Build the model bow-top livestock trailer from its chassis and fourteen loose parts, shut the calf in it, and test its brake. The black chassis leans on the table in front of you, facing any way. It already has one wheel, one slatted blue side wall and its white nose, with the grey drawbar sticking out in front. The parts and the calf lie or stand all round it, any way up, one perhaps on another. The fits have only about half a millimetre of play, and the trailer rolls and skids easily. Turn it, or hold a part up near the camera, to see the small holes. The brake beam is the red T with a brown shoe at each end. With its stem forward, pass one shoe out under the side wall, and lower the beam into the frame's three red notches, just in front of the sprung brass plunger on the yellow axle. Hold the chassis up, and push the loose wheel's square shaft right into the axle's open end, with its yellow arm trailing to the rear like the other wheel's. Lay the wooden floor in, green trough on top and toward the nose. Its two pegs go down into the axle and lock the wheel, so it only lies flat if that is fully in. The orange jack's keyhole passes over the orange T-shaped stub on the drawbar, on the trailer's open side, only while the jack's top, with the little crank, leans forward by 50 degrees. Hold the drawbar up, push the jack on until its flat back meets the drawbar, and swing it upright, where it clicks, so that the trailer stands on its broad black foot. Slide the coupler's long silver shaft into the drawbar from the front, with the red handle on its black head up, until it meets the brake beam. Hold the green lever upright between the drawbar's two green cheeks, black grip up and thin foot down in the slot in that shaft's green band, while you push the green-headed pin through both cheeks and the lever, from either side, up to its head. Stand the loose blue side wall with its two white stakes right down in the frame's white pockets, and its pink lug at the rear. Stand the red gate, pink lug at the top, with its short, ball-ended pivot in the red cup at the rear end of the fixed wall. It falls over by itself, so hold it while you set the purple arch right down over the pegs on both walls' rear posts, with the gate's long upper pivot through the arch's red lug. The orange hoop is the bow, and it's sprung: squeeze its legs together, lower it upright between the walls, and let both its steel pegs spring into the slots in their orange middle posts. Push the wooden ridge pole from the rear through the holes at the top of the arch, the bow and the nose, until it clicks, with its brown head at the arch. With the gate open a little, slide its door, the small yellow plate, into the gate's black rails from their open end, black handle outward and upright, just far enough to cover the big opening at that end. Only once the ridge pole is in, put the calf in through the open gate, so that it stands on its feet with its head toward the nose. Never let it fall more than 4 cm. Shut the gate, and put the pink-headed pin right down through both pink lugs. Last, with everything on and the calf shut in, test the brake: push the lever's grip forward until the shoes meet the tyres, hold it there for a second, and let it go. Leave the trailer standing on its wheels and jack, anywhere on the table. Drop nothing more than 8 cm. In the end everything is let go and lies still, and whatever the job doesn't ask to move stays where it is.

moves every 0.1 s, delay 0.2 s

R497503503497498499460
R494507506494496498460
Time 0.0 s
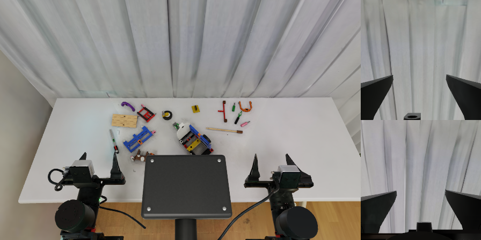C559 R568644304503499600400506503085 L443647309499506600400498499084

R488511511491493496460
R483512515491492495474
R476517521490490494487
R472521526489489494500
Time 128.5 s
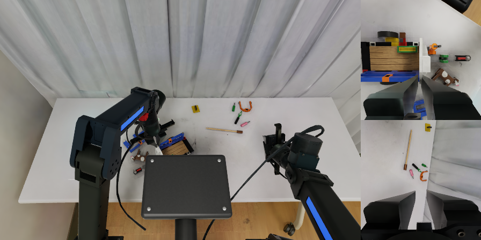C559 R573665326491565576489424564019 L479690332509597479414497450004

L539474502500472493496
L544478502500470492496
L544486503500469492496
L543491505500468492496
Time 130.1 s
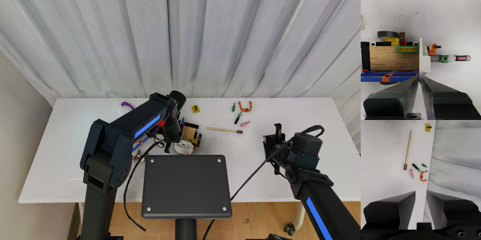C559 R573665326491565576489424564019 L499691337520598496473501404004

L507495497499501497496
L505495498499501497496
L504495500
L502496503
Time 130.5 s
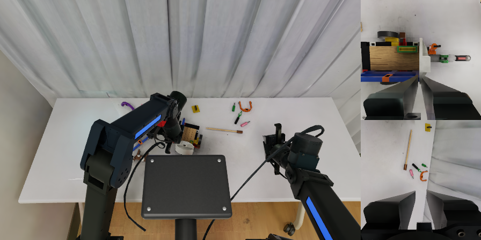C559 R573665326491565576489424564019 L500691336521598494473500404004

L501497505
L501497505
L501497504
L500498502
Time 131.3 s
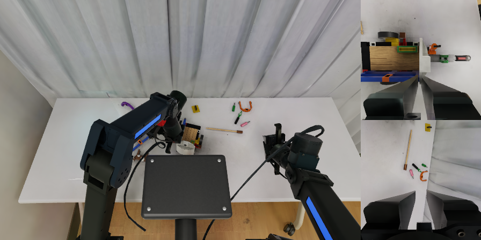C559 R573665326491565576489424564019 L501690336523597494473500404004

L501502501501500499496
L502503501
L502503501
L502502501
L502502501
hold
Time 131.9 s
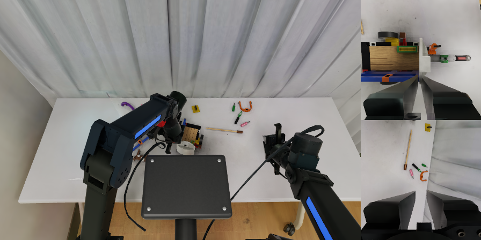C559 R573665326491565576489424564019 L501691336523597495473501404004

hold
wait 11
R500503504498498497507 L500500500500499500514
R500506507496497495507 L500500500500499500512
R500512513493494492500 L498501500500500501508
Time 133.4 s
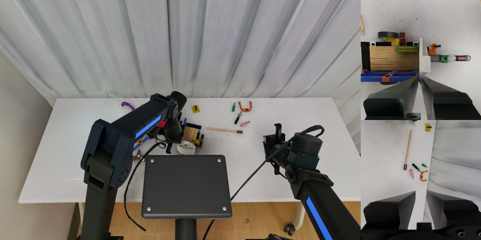C559 R573665327491565575489424564021 L502691337524597495473502404005

R500516517490493490500 L492505497500500504500
R501523525489491487500 L490499498500500504500
R501528531488489485500 L491491499
R501535540486487484500 L490483500501499501500
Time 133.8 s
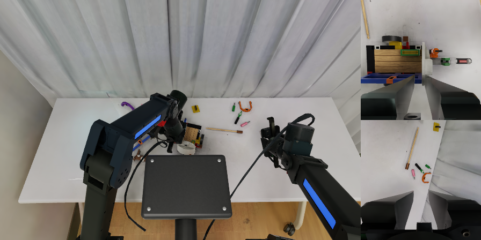C559 R573669333493572569477431569026 L503690337526596496473503404015

R501538545485486483500 L488480500502499500500
R501541547484485483500 L475484498508497498500
R501542546484484484500 L464490496515496495500
R501542544483483484500 L449489499520494495500
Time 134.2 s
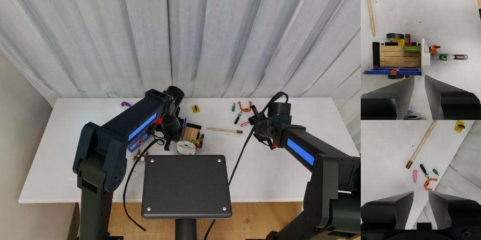C559 R572681351498583556453450573026 L499683337527596499475507404015

R501542541482482484500 L442485502524494496500
R501537533483482485500 L436483502524494498500
R502533525483483486500 L435483500524495500500
R502525514485486489500 L434483499523495502500
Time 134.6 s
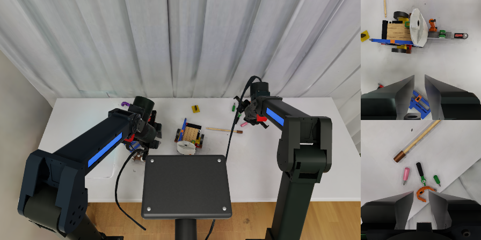C559 R571695372505591541430474566026 L480678333531592524484530406015

R502520506486488491500 L434482498523496504500
R502515501488491493500 L440483499522496505500
R502513498490493494500 L446484498521496506500
R501510494493496497500 L458486499518497507500
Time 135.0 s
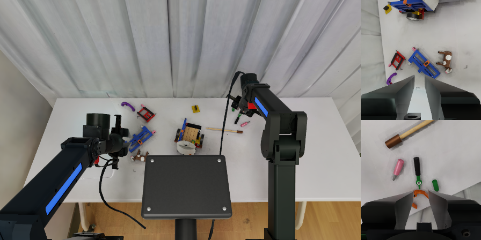C559 R572701381512595530417493555026 L454671331525582551491555417015

R500508493495498499500 L466488500516497507500
R501507495497500499500 L476491501513498507500
R501506496 L481492502512497507500
R501507495 L487493502510498506500
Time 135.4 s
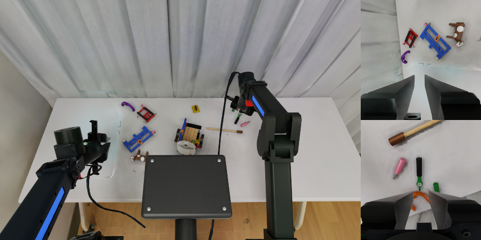C559 R572703382514596526414498551026 L438667329516572568492570429015

R500506495 L489494502508498505500
R500505496 L493495502505499504500
R500504497 L495497502503499503500
R500502498 L497498502
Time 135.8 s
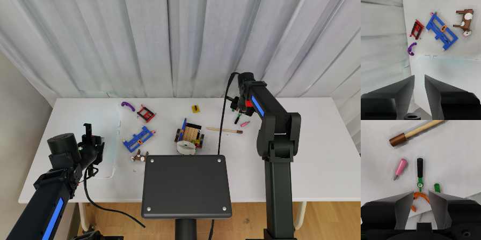C559 R572703381514596525414499551026 L434665329510566575490575435015

L497498502
L498497502
L498498502
L498498501
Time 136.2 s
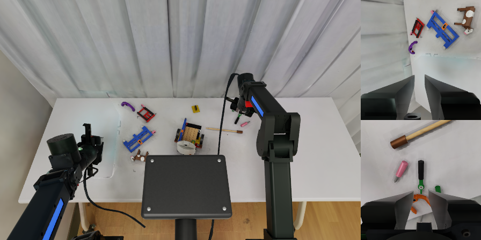C559 R572704381515596524414500551026 L434665329509565575489576436015

hold
hold
hold
hold
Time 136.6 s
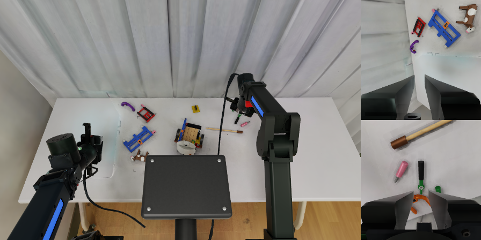C559 R572704380515596524414500551026 L433664329508564576488577437015

R501507501
R501514502
R501513503
R502512503
R502509504
R502509505
R502507504
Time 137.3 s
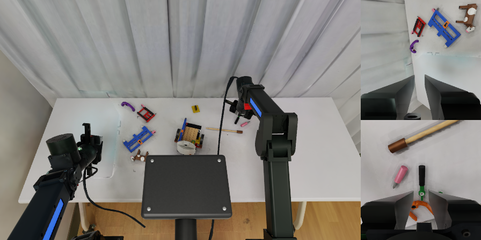C559 R572709380515596523414501551026 L433664329508564576488577437015

R502506504
R502506505
R502507505
R502507504
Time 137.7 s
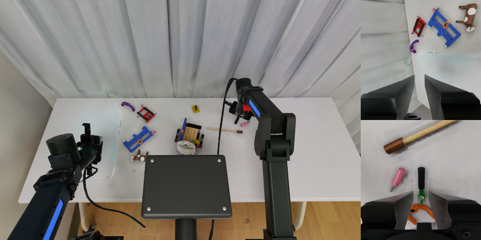C559 R572712381515596523414501551026 L433664329508564576488577437015

R502506504
R502503504501500500474
R502501503501500500474
R502502501500500500487
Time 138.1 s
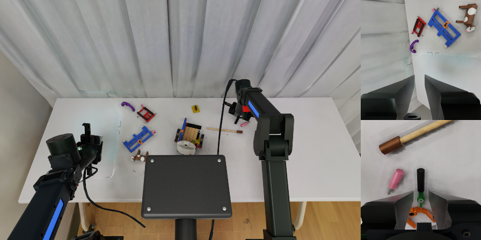C559 R572714382515596523414501551019 L433664329508564576488577437015

R501502500500500501493
R501502500500500501493
R501502500500500501493
R501502500
hold
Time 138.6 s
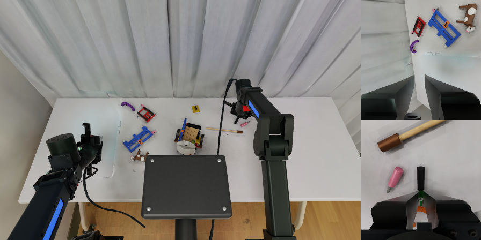C559 R572714382514596524414500551007 L433664329508564576488577437015

hold
hold
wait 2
R500495500 L502500501500504502514
R500488500 L503500502500508504514
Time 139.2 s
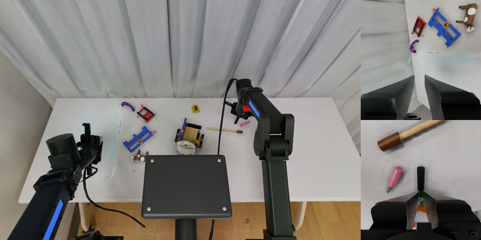C559 R572714382514596524414500551008 L433664329508564576488577437015

R499480499500501501493 L506499502500513507507
R498473500502501502493 L509499502500517509500
R490473500507506509493 L515499504501525513500
R484479499511512516493 L519499506501531516500
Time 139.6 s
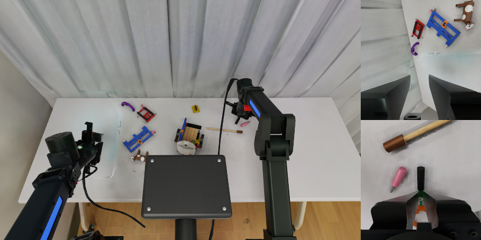C559 R573712381514596523414500551008 L434664330512565575477576439028

R471478498513517526493 L526497509503537518500
R462472498515520533493 L531496510505541519500
R450463496514520538493 L536495511508543519500
R443459495512519540493 L538495512510544518500
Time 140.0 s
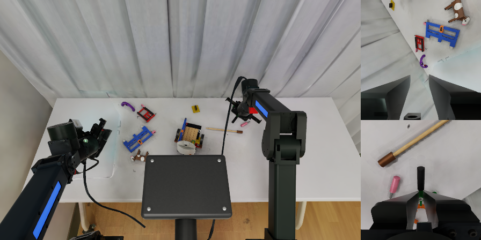C559 R567706377496595531426476563007 L442662334527567569441568457028

R436456492507516541493 L541494513512543516500
R433454490504513542493 L542494513513543515500
R433453487500509541493 L544494513515543513500
R434453486497506541493 L544494514516543512500
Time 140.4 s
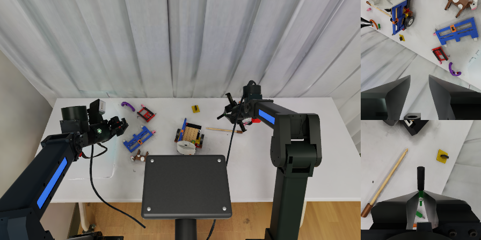C559 R547695372461581544464443574008 L456660339546568558416553504028

R434453485492502540493 L544493513518543510500
R434453484489499541493 L544493512519542508500
R441456484486495537493 L543493511520542506500
R448459484484492534493 L542494511521542504500
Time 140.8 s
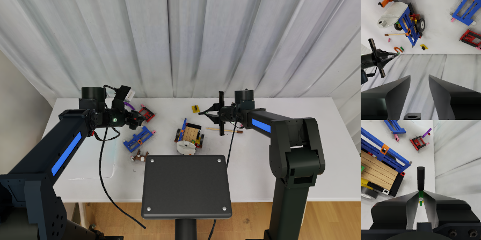C559 R523682365429557541500441581008 L472657346562566543425532558028

R462468488486491527493 L540494509522541502500
R472475490487491521493 L538495507523540500500
R482481493491492514493 L532496503523537498500
R487483495493493511493 L526497501521534496500
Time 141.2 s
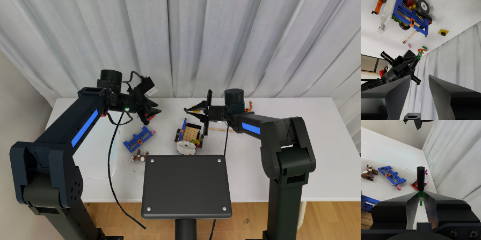C559 R506671359409533526512462592008 L486655352575561527463505593028

R490487495495494508493 L519498499517527496500
R491489495496494506493 L515499496513522495500
R493490496498496504493 L513501495507515496500
R496491497500497502493 L512504495503510496500
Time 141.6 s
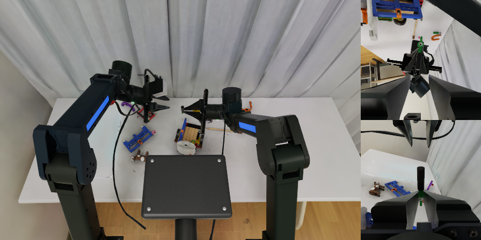C559 R503669358405525517510472596008 L493653355582555513500477597028

R497492497 L512506495499505497500
R497493497 L513506495497503497500
R497493497 L510504496497502497500
R497494498 L506503496496501497500
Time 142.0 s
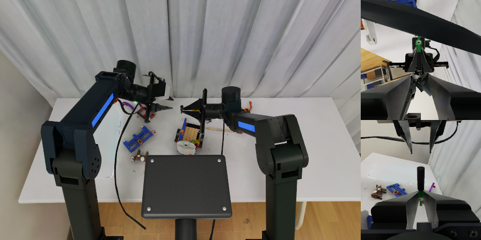C559 R502668358404523515509474596008 L496654355584553509510469594028

R498495499 L503502496495500497500
R499497500 L503501496495500497500
L503501495495500497500
L503501496496501498500
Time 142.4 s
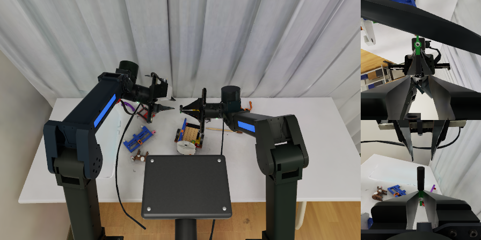C559 R501666357404523514508474596008 L497655355584553509511468594028

L502501497497500498500
L502501497
hold
L501498500
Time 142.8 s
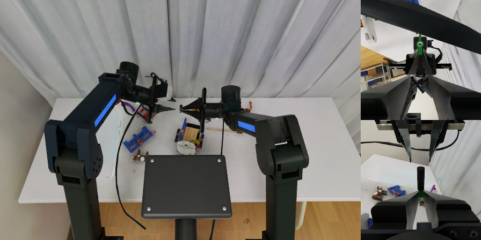C559 R501666357404523514508474596008 L498656354585552507510471595028

L501498500
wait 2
L505502501
L509504501
L510505501
L508506501
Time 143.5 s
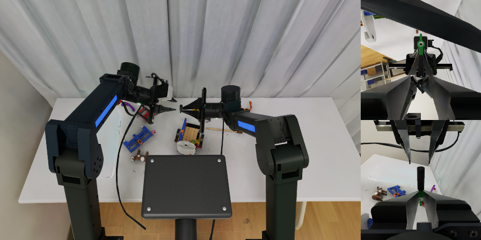C559 R501666357404523514508474596008 L499656354586551507510471595028

L506507502
L506508502
L504508502
L504509502
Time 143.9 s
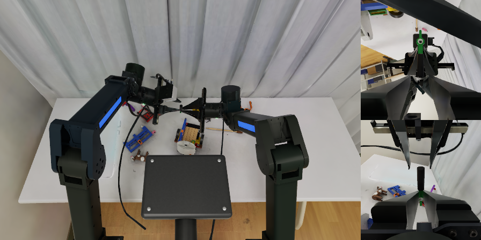C559 R501666357404523514508474596008 L502656354586550506510470595028

L504510502
L502509502
L500508502500499503471
L498506502500499503471
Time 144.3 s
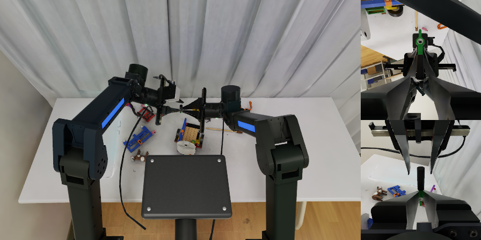C559 R501666357404523514508474596008 L505657354586550506510470595028

L499506502500499502485
L499506502499499502490
L499506502500499502490
L499505502500499502490
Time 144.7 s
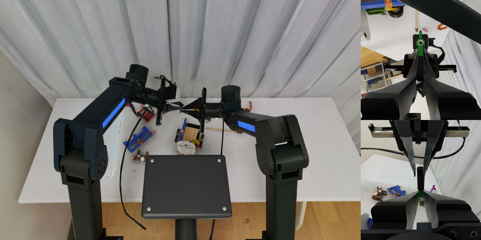C559 R501666358404523514508474596008 L505658354586550506510470595010

L498505502
L498505502
L499504502
L499504501
L498503501
L498503501
L498503501
L499502501
L499502501
L498502501
L498502501
L499502501
L499502501
L499502501
L499502501
L499502501
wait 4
R500499499500500501514
R500499499500500501511
R500499499500499500507
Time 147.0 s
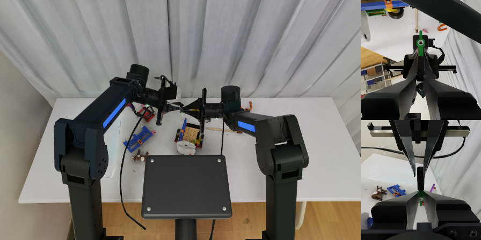C559 R502667358404523515508474596008 L505658354586551507510471595010

R501503502 L505488495499503494490
R503508504498504498500 L509482494500504492490
R503508504498504498500 L509484494500504492490
R502506504499503499500 L506488494500503494490
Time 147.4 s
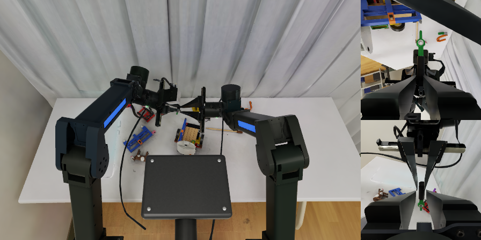C559 R501664356403521512506472596018 L502663356582557509509472596010

R502504503 L504491496500502496490
R507501501 L503495497
R514499499 L502498499
R518497497
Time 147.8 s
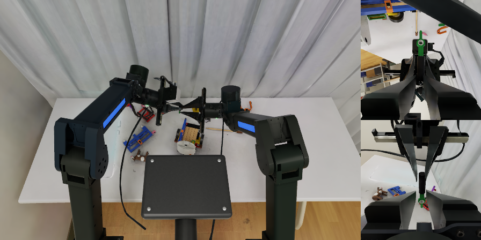C559 R501666357403522513507473596018 L504659355585552508510471595010

R518495496
R516495495 L495501498501497502490
R516496494 L490502496503494504490
R515498496504501497500 L481502496506490506490
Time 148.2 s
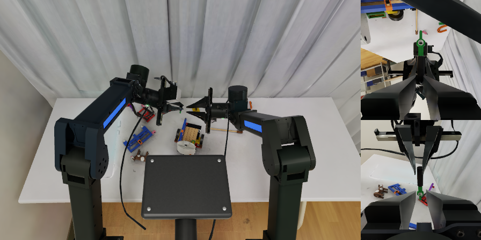C559 R508665357404522515509474596018 L504659354585552507510471595010

R514500499508502494500 L474503497507488507490
R516506505516506486512 L462504495508485509490
R518512509522508481512 L454505491508483510490
R525519515527508474507 L444506487509481511490
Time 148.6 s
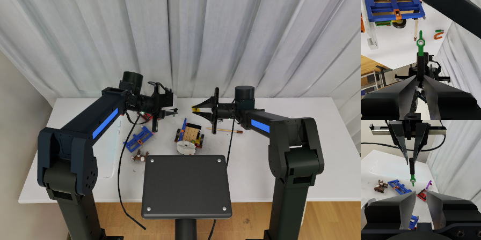C559 R513665356405526519510467594020 L498660350580557519502466594011

R531523519529508469500 L438506485510480512490
R538527522529507465500 L435506484509479512490
R541528524528505463500 L435505483509480512490
R544530524525502461500 L434506482509480512490
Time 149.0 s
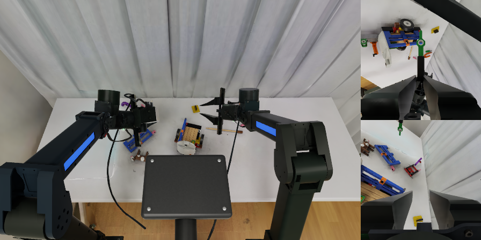C559 R522672362420544539502436577029 L478662342565564541486457589011

R546531525522501459500 L433506482508480512490
R547532525519499457500 L440504484508481512490
R547530526517498456500 L447503485507481511490
R545528525514496455500 L458502489507483510490
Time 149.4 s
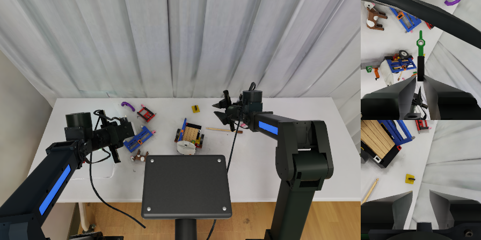C559 R538683371447561558470422555029 L454665333543567561470447579011

R544526524511496455500 L464501492506485509490
R541522523508495455500 L473499496505487507490
R537520521505494455500 L478498497504488506490
R529515516502494460500 L484498499503490505490
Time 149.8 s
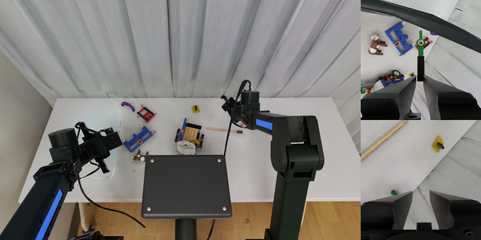C559 R554695380480571568429442540029 L440667328523566571463438569011

R524511511500496465500 L486499500503492504490
R517507508499497473500 L491498501502495503490
R513504506498498479500 L494498502501496502490
R509502504498498484500 L495497502501497501490
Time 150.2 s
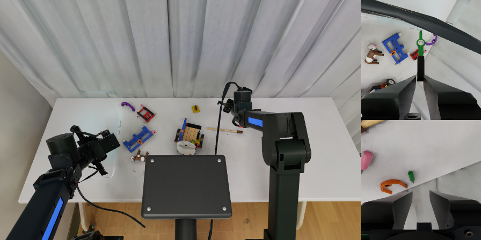C559 R563700386509571570408479533029 L436667326513565574460435564011

R507502502498499487500 L496497502
R504501501499499493500 L496497502
R502501501500500497500 L496497502
R502499501 L496498501
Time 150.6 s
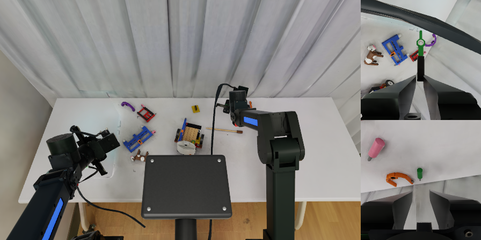C559 R565701387520570569405497531029 L435667327512566575459435564011

R502499501 L497499501
R502499501
R502499501
R501499501
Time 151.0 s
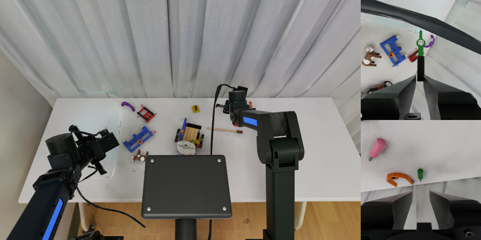C559 R566701387521570568405499530029 L434666327510565575459434563011

hold
hold
hold
R501507502
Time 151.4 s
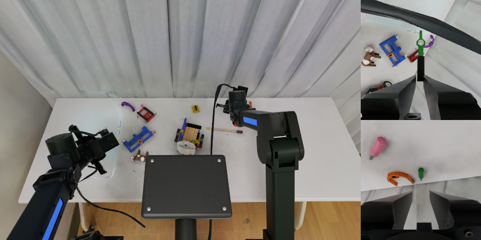C559 R566701387522569569405499531029 L434666327510565575459434562011

R501513503
R501519504
R501519505500501500500
R501514505
R502510505
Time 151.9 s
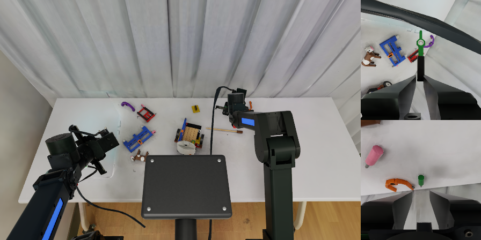C559 R566707388522570568405500531029 L434667327510565575459434563011

R502508507
R502507507
R502505504
R502504504
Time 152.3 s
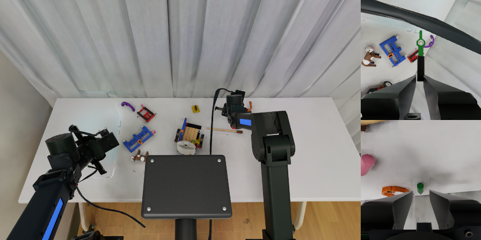C559 R566711390522569569405500531029 L434667327510565575459434563011

R502504505
R502504504
R502504504
R501504504
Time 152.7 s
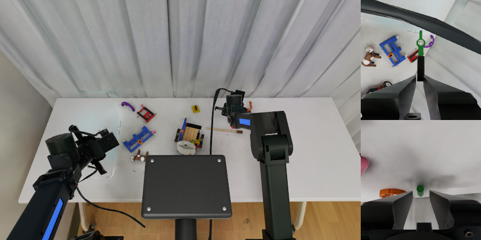C559 R567713392522569569405500531029 L434667327510565575459434563011

R500504502
R500503499
R500502499499500500470
R500501499499500500470
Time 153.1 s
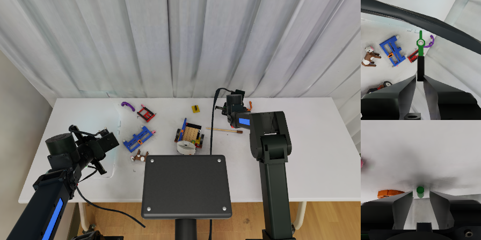C559 R567714393523569569405499532029 L434667327510565575459434563011

R500501499499500500484
R500501499499500501489
R500501499500500501489
R499501499500500500489
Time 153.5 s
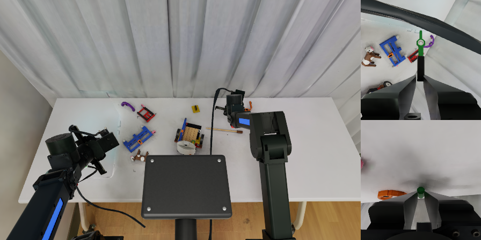C559 R567714393523569569405500532012 L434667327510565575459434563011

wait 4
R500494499 L504501499499504499490
R500487499 L507502499497507498490
R500480498499498500490 L517503498494512495490
R499475499499496500490 L523505496492516494490
